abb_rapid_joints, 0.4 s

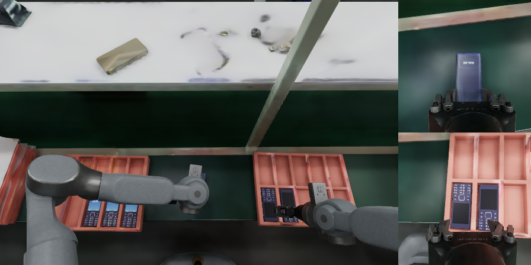R joints -102 -47 17 131 139 -3 14, 308 -317 122, 23 9 -97, 1 -100 -9, 76. L joints -12 -64 82 -107 -145 2 -65, 399 6 47, 27 -5 -96, -13 -99 2, 54. Camera 155 3 1024, 47 -1 -88, -1 -100 1
T_ROB_R: MoveAbsJ [-101.8,-47.2,17.3,130.6,138.7,-3.2,13.7], vmax, fine, tool0;
T_ROB_R: g_MoveTo 75.8;
T_ROB_L: MoveAbsJ [-11.5,-63.8,82.2,-106.8,-145.0,2.3,-65.2], vmax, fine, tool0;
T_ROB_L: g_MoveTo 53.8;

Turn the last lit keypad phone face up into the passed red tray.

T_ROB_R: MoveAbsJ [-99.1,-45.7,15.3,130.6,136.0,-3.4,9.2], vmax, fine, tool0;
T_ROB_R: g_MoveTo 76.3;
T_ROB_L: MoveAbsJ [-13.8,-59.5,81.0,-111.4,-144.3,3.4,-63.0], vmax, fine, tool0;
T_ROB_L: g_MoveTo 13.1;
